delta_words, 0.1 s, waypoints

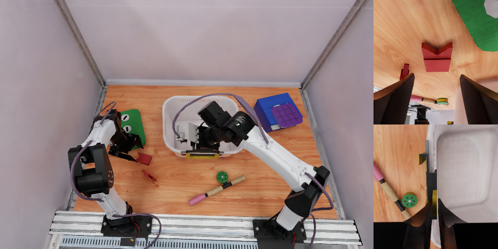R 52 741 347, -50 85 15, 1 -17 99, 6. L -240 913 387, 16 99 -4, 32 -1 95, 65. Camera 970, -1 86 51, 100 1 0

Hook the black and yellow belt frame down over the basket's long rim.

R right 1 down 18 away 5 cw 1 close 6 L right 1 tipaway 0 open 1
